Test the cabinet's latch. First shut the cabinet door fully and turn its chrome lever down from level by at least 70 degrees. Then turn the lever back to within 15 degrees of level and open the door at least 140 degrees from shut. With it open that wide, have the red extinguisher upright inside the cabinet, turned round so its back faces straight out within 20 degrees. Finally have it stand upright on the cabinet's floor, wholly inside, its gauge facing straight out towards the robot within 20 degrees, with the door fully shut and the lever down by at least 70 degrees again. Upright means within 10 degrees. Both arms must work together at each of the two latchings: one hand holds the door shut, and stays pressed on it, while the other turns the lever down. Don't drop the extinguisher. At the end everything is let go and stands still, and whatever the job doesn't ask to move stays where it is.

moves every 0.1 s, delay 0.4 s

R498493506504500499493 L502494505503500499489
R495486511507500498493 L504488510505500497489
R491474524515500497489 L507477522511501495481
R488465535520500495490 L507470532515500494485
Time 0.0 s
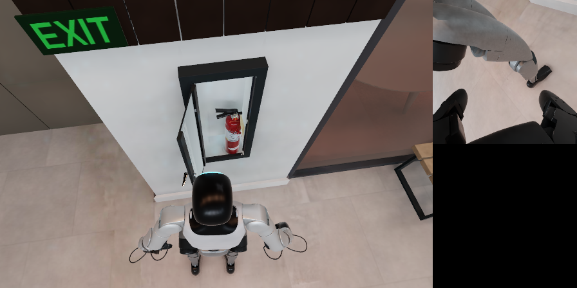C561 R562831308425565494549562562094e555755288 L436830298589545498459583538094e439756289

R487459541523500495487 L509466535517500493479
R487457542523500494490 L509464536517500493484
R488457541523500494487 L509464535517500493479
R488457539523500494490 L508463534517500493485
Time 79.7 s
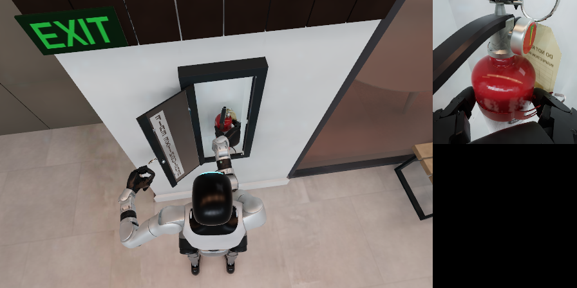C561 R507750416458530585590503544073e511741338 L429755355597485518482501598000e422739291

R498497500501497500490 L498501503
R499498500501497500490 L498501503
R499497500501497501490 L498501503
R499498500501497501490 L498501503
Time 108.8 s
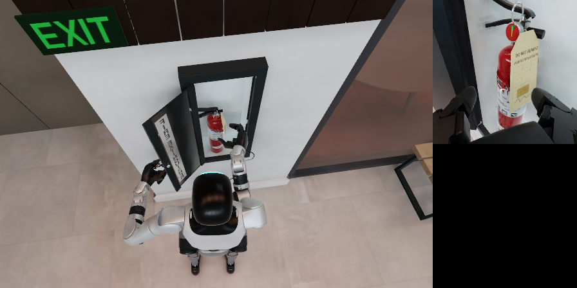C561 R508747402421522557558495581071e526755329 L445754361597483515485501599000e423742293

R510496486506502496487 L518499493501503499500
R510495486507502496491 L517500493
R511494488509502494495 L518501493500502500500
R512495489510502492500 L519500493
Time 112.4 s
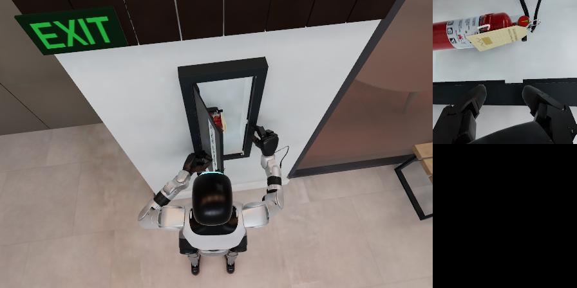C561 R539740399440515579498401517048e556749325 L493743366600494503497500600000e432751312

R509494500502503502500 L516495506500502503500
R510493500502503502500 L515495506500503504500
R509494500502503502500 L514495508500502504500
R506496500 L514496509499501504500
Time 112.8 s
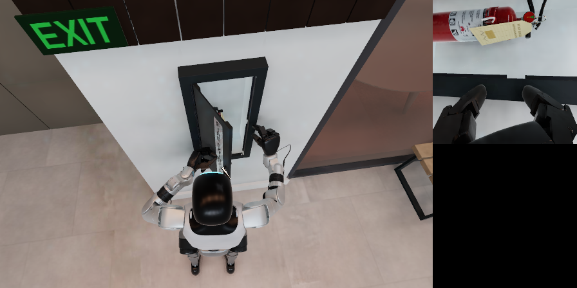C561 R540741400441516579495401516048e557747327 L498741369600498501499501600000e435750319

R504498500 L514497509499500504500
R502500500 L513497510500499504500
L512498511500498505500
L512498511500498504500
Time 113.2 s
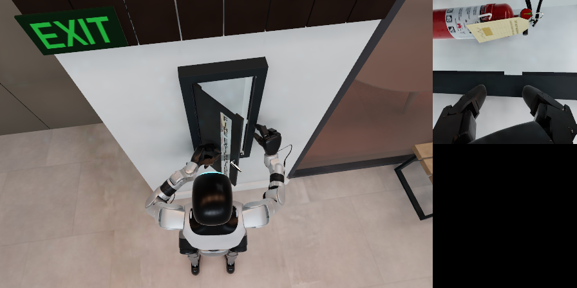C561 R541739400442513580497401514048e557747327 L502740372600502500500500600000e438749324

L511497511500497503500
L510497511500497503500
L509497510500497503500
L508497509500497502500
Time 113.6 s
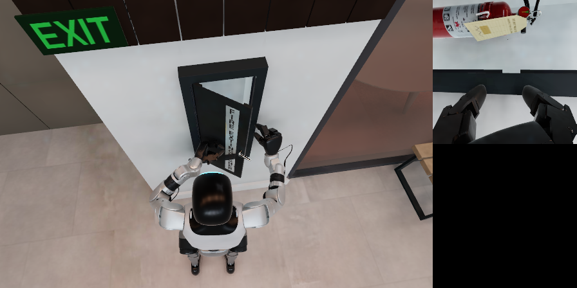C561 R542739400442513581497401514048e557747327 L505739377600508504496501600000e442748329

L507498507
L507498507
L507497506501500501500
L507497506
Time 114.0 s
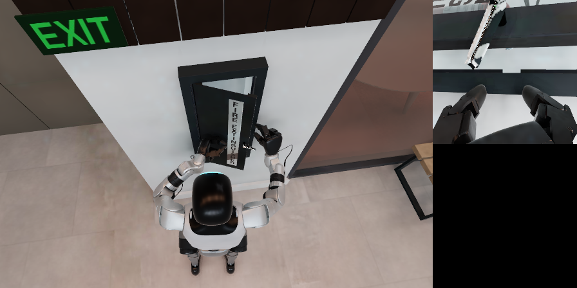C561 R542739400442513581497401514048e557747327 L507738381599511508492501600000e445747332

L507496505502499500500
L507496505
L506496503
L506495503
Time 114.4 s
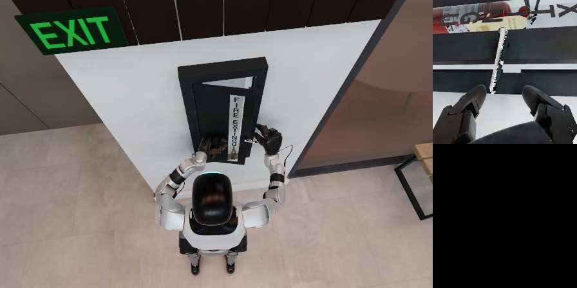C561 R542739400442513581497401514048e557747327 L508739384599512510490502599000e446746334

L507495503
L507495503
L506495502
L506495501
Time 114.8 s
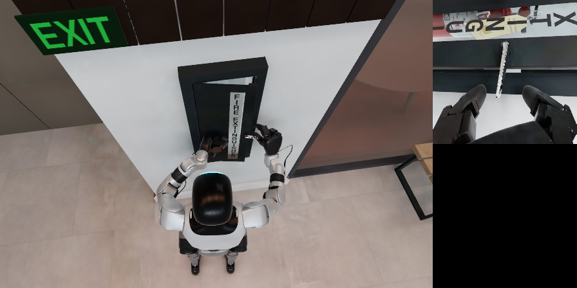C561 R542739400442513581497401514048e557747327 L509739386599512512488503599000e448746335

L507495501
L507495501503501500500
L506495501
L506495501
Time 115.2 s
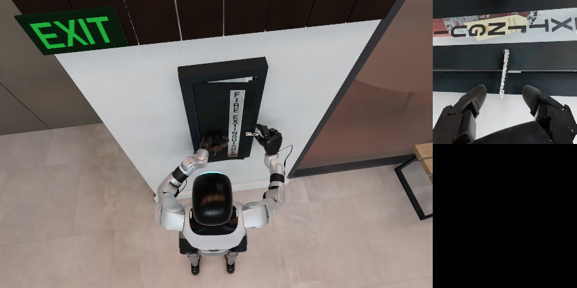C561 R542739400442513581497401514048e557747327 L509739387599512512488503599000e449745336

L506495501
L507495501
L507494501
L507494501
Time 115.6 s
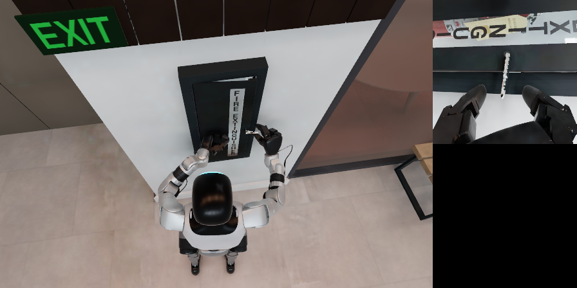C561 R542739400442513581497401514048e557747327 L510739388599512512488502599000e449745336

L506494501
L506495501502501500500
L506495500
L506494499
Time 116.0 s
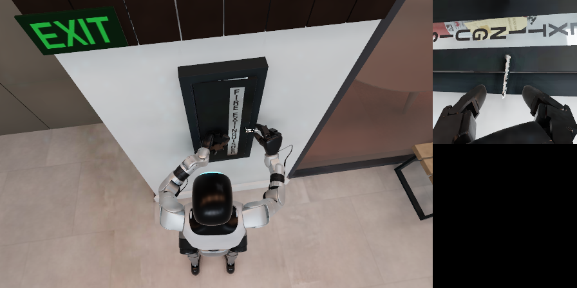C561 R542739400442513581497401514048e557747327 L510739389599512512487502599000e450745337

L505494498
L505494498
L505495498
L504496498
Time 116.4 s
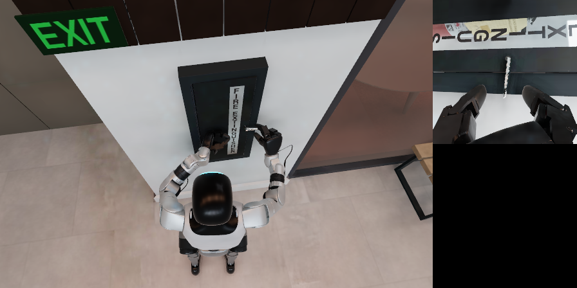C561 R542739400442513581497401514048e557747327 L510739390599512512487503599000e450744337

L503498499
L502498499
hold
hold
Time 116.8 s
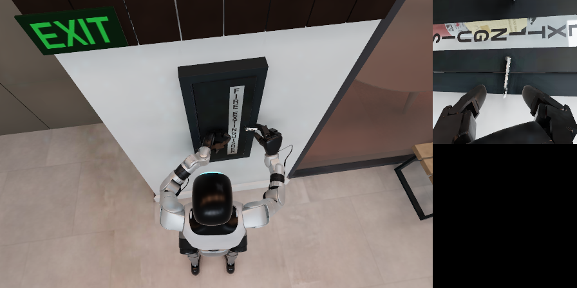C561 R542739400442513581497401514048e557747327 L511738389599512511488501599000e451744337

hold
R499500501 L500500501
R499500502 L500500502
R498499502 L499500503
R497498503 L499501504
R496498503 L500500503
R496498503 L499500504
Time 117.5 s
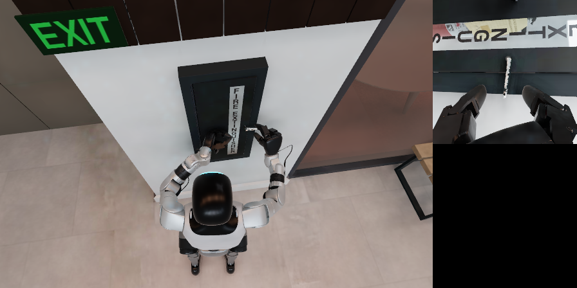C561 R542740400443513581497401515048e557747327 L512738389599512511489500599000e451744338

R497499502 L499500503
R497499503 L499500504
R496498503 L499500504
R496498503 L499500504
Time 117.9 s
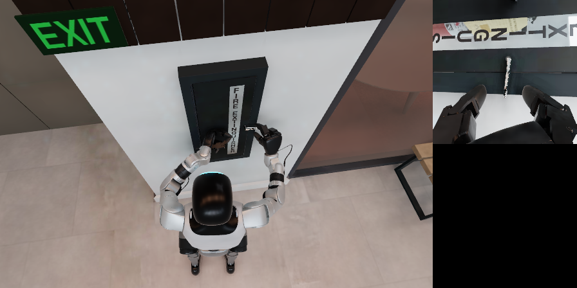C561 R542740401443514581497401515048e556747328 L512738390599512511489501599000e451744338

R496498502 L499500504
R500500500 L500500500
R500500500 L500500500500500500500
hold
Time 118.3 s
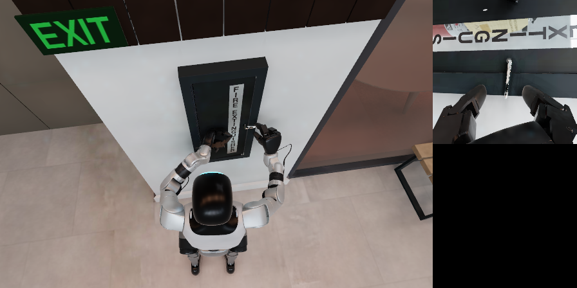C561 R541740401443513581498401515048e556747328 L512738391599512510489501599000e451743338

R498498500
R498497500 L499500502
R498497501 L499500503
R498498500 L499500503
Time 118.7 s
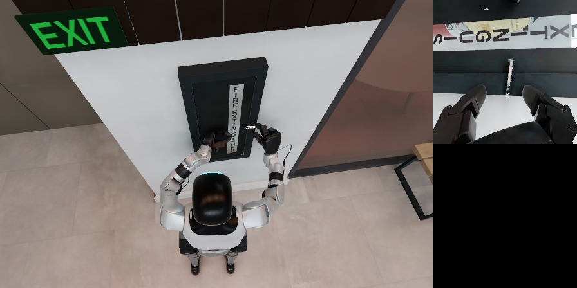C561 R541740401443514581498401515048e556747328 L512738391599512510489501599000e451743338

L499500503
L498500503
L498500503
L498500503
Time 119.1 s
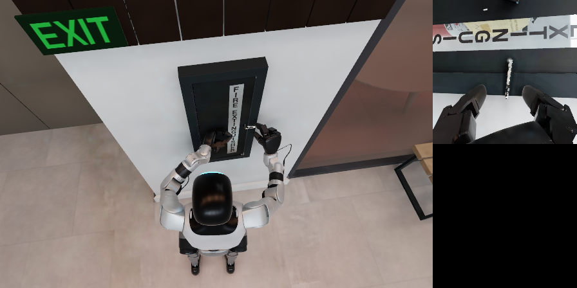C561 R541739401443513581498401514048e556747329 L512738391599512509491501600000e451743338

L498500503
L498500503
L498500503
L498500503
R499500502499501500481 L498500504
R499499504499501500481 L498500505
R499499505500501499483 L498500505
R499499506500500499491 L497500504
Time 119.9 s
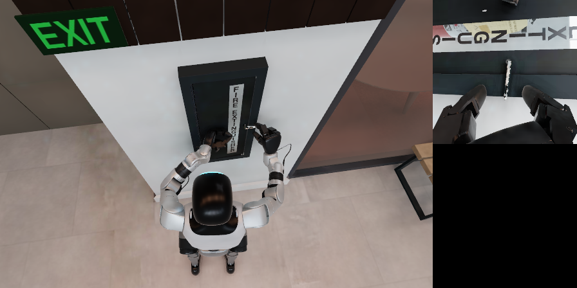C561 R541739401442513581498401514048e556747329 L512738391599512509491501600000e451743339

R498500506500500499492 L497500504
R497500506500500500495 L497500504
R498500505500500500488 L497500504
R499499504500500500490 L497500504
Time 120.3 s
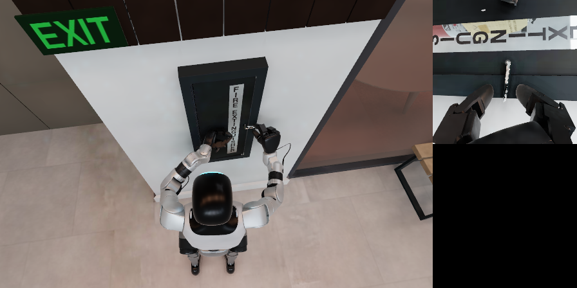C561 R540739403443514581497401514026e555746330 L513738391599512508492502600000e452743339

R500499502500500500493 L497500504
L497500504
R500498501500500500486 L497500504
R500498501500500500486 L497500504
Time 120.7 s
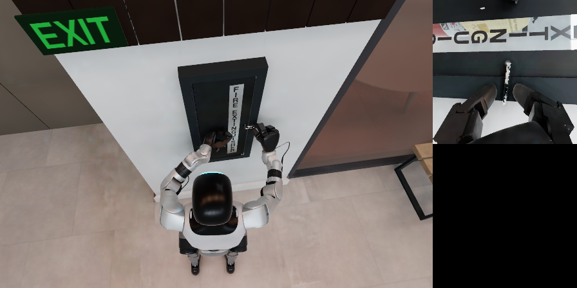C561 R539739404443514581497401515017e554745331 L513738391599512508492501600000e452743339

R500499501500500500493 L497500504
L497500504
L497500504
L497500504
